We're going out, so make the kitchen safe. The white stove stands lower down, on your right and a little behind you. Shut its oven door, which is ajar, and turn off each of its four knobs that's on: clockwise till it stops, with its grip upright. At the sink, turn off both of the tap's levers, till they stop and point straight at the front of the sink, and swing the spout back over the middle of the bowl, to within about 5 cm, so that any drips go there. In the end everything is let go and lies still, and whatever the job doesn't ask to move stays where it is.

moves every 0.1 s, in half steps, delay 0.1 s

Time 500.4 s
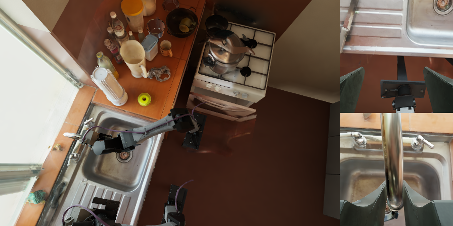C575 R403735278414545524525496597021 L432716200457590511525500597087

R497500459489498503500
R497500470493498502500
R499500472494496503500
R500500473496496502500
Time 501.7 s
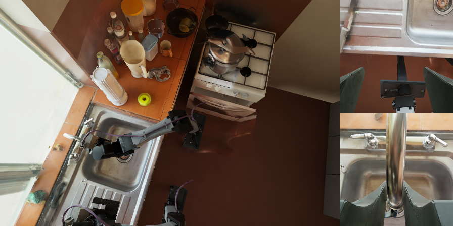C575 R402735273413545521525502597021 L432716200457590511525500597087

R506496497500500500514 L476518521503502508495
R514492499500500500519 L460532542506504514485
R522488506501502501511 L452538559508506518488
R552474502501504501511 L447542568510506522480
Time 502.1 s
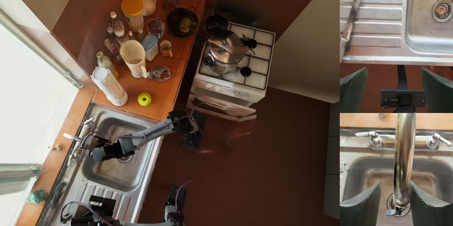C575 R402735270413545519523503597039 L426720202453588512526501596078

R582458502501504501505 L445542569511506524486
R608452530501504499500 L445544569511506524479
R615454561501504499500 L447544568511506524486
R591486617503506494483 L445546569510506522479
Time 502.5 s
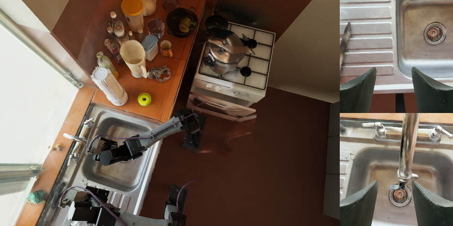C575 R413731267413546516519503598049 L412731216441578521533500594049

R567518652504504490483 L443548569511504521486
R536550672506500484476 L438556571509504519479
R518566668507494480485 L437568570508506515486
R478578631508488483484 L431576570506506514483
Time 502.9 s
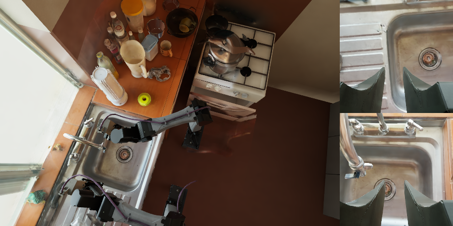C575 R421731290415548519524504597023 L400738228430565529538500593022

R446586602506486487491 L424574572506506514490
R413600570506486487493 L416574569506504511487
R397612555506490484500 L407574567505504507493
R389584548504492493500 L405562557
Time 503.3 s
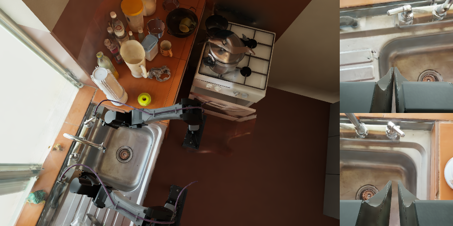C575 R412742305416551518522502598008 L387748238425556534541500591001

R392558548 L399534555
R417538547504498501494 L413502545506500508500
R440528543503500500494 L428488540505500510500
R471514535 L458482529506500508500
